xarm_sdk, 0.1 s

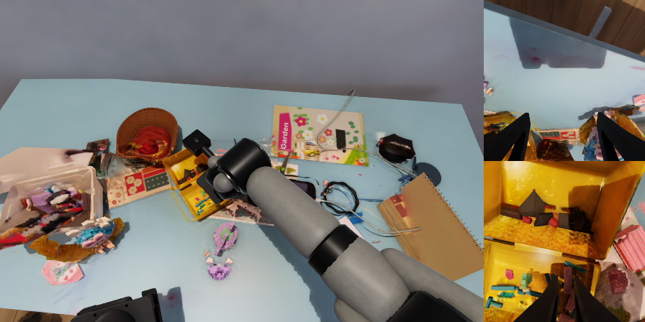R 544 96 28, 28 29 -92, 71 -71 -1, 14. L 287 215 100, 34 8 -94, -25 97 0, 58. Camera 277 49 597, 49 -2 -87, -2 -100 1
right.set_servo_cartesian([543.5, 96.4, 28.4, -179.5, -23.8, 44.7])
right.set_gripper_position(130)
left.set_servo_cartesian([287.2, 214.7, 99.6, -179.7, 20.2, -165.7])
left.set_gripper_position(546)

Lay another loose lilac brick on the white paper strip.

right.set_servo_cartesian([545.7, 96.2, 26.8, -179.4, -24.2, 44.2])
right.set_gripper_position(132)
left.set_servo_cartesian([287.4, 214.8, 99.5, -179.8, 20.2, -165.7])
left.set_gripper_position(553)
